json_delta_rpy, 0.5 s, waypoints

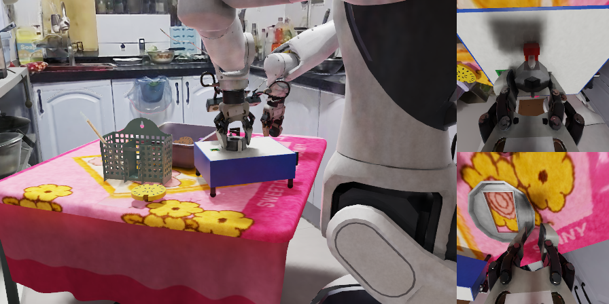R 479 -367 53, 20 -5 -98, -26 -97 0, 22. L 400 -19 111, -2 -5 -100, -64 -77 5, 61. Camera -159 890 395, 52 -81 -28, -84 -54 0

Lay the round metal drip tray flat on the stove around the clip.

{"right": {"position": {"x": 2.6, "y": -4.2, "z": -18.0}}, "left": {"position": {"x": -2.2, "y": -1.2, "z": -1.3}, "rotation": {"roll": 0.1, "pitch": 0.1, "yaw": -0.4}, "grip": 0.61}}
